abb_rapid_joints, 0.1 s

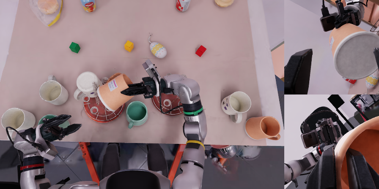R joints -74 -30 16 30 70 67 64, 304 34 269, -16 98 11, 72 19 -66, 10. L joints -1 65 5 10 -66 -73 -74, 211 193 253, 29 -93 24, -35 -33 -88, 54. Camera 137 -5 853, 26 -3 -97, -2 -100 2
T_ROB_R: MoveAbsJ [-74.2,-30.4,15.7,30.2,69.8,66.7,63.5], vmax, fine, tool0;
T_ROB_R: g_MoveTo 10.0;
T_ROB_L: MoveAbsJ [-1.4,65.3,5.1,9.8,-66.2,-72.8,-74.3], vmax, fine, tool0;
T_ROB_L: g_MoveTo 53.6;

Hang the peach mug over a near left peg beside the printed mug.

T_ROB_R: MoveAbsJ [-75.2,-26.0,14.4,31.9,76.8,71.4,63.3], vmax, fine, tool0;
T_ROB_R: g_MoveTo 0.0;
T_ROB_L: MoveAbsJ [-0.8,65.0,5.2,9.6,-66.0,-73.5,-74.5], vmax, fine, tool0;
T_ROB_L: g_MoveTo 54.7;
